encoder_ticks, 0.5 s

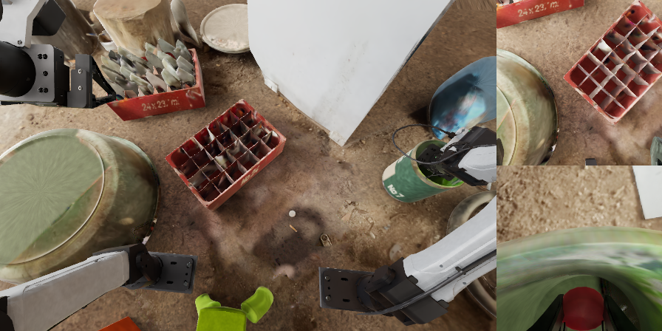R joints -37 136 65 17 0 0, 387 -548 123, 46 -36 -81, -61 -79 1, 26. L joints 13 76 98 -85 5 12, 267 297 534, 45 0 -89, 1 -100 0, 98. Camera 55 -2 789, 38 7 -92, 8 -100 -4
1624,3598,2789,2238,2051,2045,26,2194,2917,3157,1081,2110,2180,98

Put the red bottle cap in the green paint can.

1624,3636,2800,2254,2054,2051,40,2194,2917,3157,1081,2110,2180,98
